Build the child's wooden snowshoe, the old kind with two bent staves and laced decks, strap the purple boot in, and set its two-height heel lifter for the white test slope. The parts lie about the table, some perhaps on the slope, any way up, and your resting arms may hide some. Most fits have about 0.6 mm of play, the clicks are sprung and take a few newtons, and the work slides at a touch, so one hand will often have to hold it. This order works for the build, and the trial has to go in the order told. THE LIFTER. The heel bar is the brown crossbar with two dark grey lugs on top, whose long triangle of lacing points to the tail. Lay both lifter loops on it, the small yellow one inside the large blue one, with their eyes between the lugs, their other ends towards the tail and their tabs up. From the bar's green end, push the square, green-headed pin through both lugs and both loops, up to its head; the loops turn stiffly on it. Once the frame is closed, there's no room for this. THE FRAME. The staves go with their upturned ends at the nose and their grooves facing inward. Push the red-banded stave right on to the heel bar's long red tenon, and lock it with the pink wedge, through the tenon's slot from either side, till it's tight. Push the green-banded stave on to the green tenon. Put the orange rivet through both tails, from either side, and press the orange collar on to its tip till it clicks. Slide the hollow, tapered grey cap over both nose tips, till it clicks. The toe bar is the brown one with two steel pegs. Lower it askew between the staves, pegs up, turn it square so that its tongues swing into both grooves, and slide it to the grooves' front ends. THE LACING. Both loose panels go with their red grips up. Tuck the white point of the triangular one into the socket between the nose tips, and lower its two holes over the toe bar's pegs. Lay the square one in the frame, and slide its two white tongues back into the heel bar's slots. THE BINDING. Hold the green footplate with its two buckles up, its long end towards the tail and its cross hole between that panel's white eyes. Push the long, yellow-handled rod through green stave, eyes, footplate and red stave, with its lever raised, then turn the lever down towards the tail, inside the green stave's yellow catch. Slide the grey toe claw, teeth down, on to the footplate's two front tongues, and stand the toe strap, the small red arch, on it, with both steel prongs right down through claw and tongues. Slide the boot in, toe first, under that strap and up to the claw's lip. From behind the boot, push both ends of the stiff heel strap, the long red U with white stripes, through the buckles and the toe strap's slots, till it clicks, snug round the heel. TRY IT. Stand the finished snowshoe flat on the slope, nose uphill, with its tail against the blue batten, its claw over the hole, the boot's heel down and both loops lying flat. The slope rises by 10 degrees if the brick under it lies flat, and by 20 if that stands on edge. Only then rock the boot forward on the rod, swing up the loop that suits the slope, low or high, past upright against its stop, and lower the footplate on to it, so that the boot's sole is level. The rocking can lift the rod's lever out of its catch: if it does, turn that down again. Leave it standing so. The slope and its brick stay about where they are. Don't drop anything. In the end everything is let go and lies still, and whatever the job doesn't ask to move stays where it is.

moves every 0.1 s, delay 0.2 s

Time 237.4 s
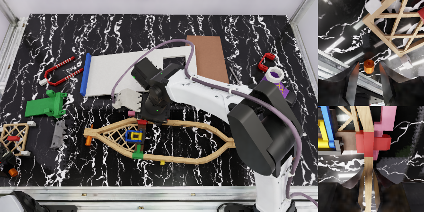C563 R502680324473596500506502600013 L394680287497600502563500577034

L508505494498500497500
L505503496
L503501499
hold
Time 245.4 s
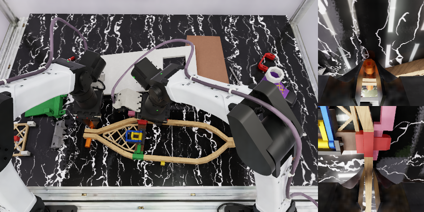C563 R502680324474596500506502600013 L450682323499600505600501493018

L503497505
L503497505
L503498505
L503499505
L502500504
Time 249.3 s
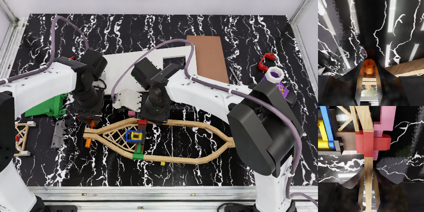C563 R502680324474596500506502600013 L451681324499600505600502493018

L500499499
L501498499
L502497498
L501497498
L500496498
L500495498
L499495497
L499496496
L499497496
L499497496
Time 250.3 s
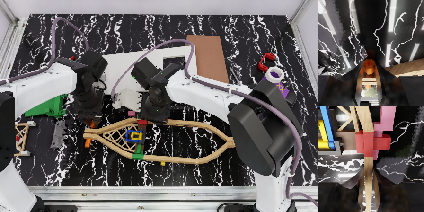C563 R502680324474596500506502600013 L451681323498600505600502493018

L499496497
L499496497
L499496497
L499496497
L499497497
L500497497
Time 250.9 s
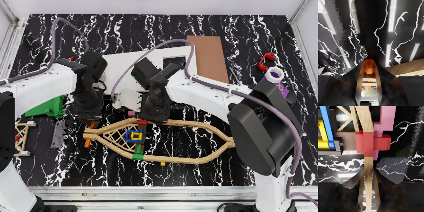C563 R502680324474596500506502600013 L451682323498600505600502493018

L500497498
L500497499
L500498500
hold
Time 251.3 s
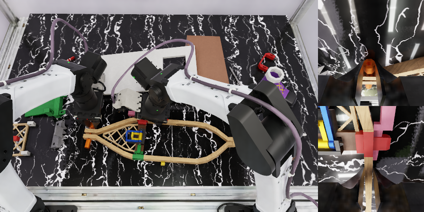C563 R502680324474596500506502600013 L451681322498600505600502493018

hold
hold
hold
hold
L501499502
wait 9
L500499501499500499490
L499499501498500499490
hold
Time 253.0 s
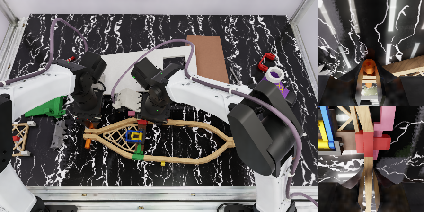C563 R502680324474596500506502600013 L451681322499600505600502492018

hold
L500500502
L500500502
hold
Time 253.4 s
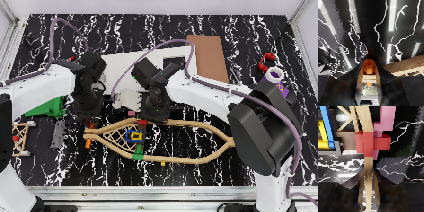C563 R502680324474596500506502600013 L451681322499600505600502491018

hold
hold
hold
hold
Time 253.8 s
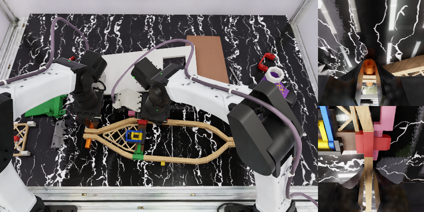C563 R502680324474596500506502600013 L451681322499600503600502491018

hold
hold
hold
R501500499500500500514 L501500500500500499514
R501500499500500500514 L501500500500500499514
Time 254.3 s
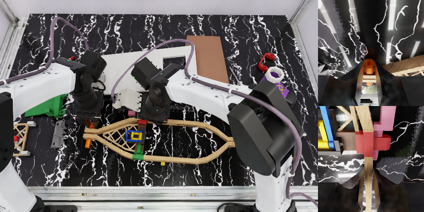C563 R502680324474596500506502600013 L451681322499600503600501492018

R501500499500500500513 L501501500500500499512
R500498500 L496503497
R500497500 L494504497499500503500
R500497500 L494504497499500503500
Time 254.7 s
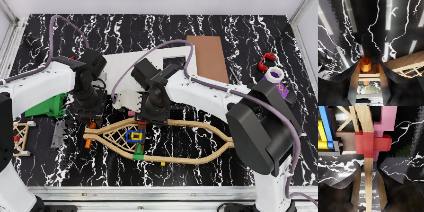C563 R502681324474597499506502600025 L453680323503600503600498491031

R500497500 L494504497499500503500
R500497500 L494504497
R500497500 L495504497
R503488500 L495492497
R505479499 L496481498
R511466499500501500500 L497469496500507500500
R515452499501503501500 L500458499502514498500
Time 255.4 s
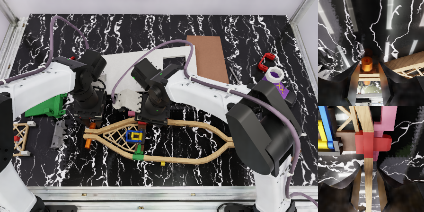C563 R502681324474597499506502600026 L451680321501600501600499492031

R530446499504513504500 L501463498503528495500
R540442500508523508500 L502473496503539493500
R550447497509531510500 L502487491503548492500
R554457495509536510500 L504496489502552491500
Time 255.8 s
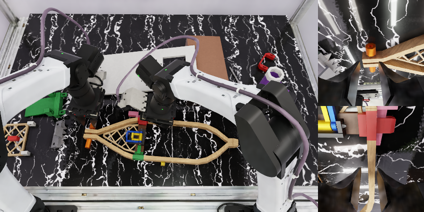C563 R511673322477597499514504599026 L450672321502600502597499474031

R542468498509532509500 L505499487503555490500
R531475501508528508500 L509499491505557488500
R514481505507518507500 L511499494508557487500
R504485507506511506500 L512498495509558486500
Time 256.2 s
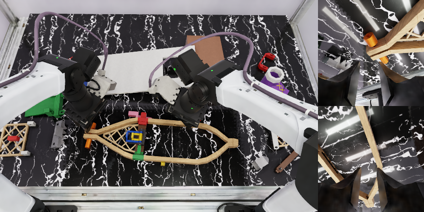C563 R528664318474596512544501590026 L447672316507600498575494434031

R498488507506505505500 L513499495510557486500
R497489506506503505500 L514499496511557486500
R497488506506502504500 L514499497510551486500
R497487507506502504500 L515499498510545487500
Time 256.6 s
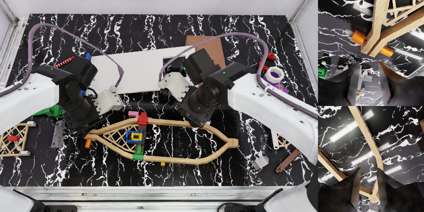C563 R529664318474595514550501586026 L446673313515599498533493406031

R497487507506501504500 L515497501508531489500
R497491506504501503500 L514497502505520491500
R498496504 L513496503503511493500
L512497502502507494500
